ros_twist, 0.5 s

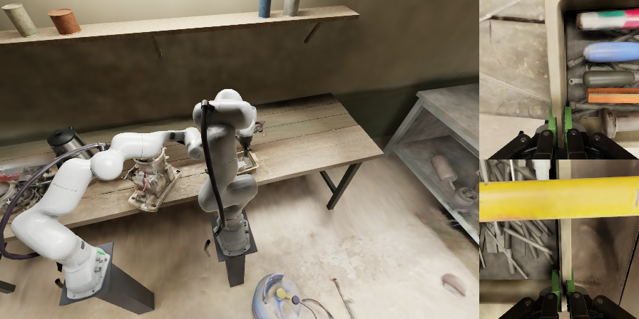R 442 -555 70, -3 6 -100, 99 13 -2, 9. L 300 -341 68, 0 2 -100, 12 -99 -2, 10. Camera -520 -261 1154, 63 -17 -76, -26 -97 0

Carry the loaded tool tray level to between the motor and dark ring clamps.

right_twist: {linear: {x: 0.000, y: 0.001, z: -0.002}, angular: {x: 0.00, y: -0.01, z: 0.00}}
right_gripper: {position: 0.000}
left_twist: {linear: {x: -0.001, y: 0.001, z: -0.002}, angular: {x: 0.00, y: 0.00, z: 0.00}}
left_gripper: {position: 0.000}
